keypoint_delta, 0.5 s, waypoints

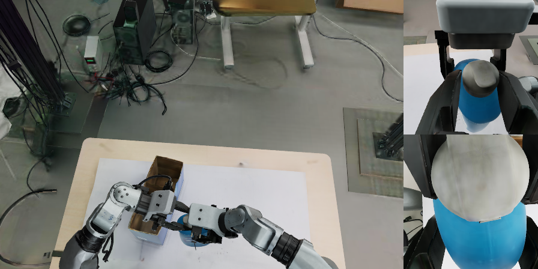R 4 836 197, -62 78 9, 17 2 99, 50. L -16 778 198, 90 38 -23, -24 -1 -97, 32. Camera 1161, 2 87 49, 100 -2 0

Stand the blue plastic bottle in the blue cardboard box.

R499500500499500486503501514 L500501500508501531492501469
